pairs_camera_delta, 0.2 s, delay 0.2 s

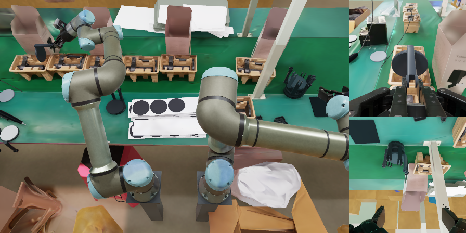R 624 -111 980, 3 -45 89, -100 0 3, 88. L -687 -408 1406, -81 30 51, 1 -85 52, 18. Camera 1217, -2 -52 -86

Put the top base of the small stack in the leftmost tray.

R: rotation rx=+0.0 ry=+0.1 rz=+0.0 | L: position x=-8 y=+0 z=+9 rotation rx=+0.4 ry=-0.3 rz=-0.5 grip=-18
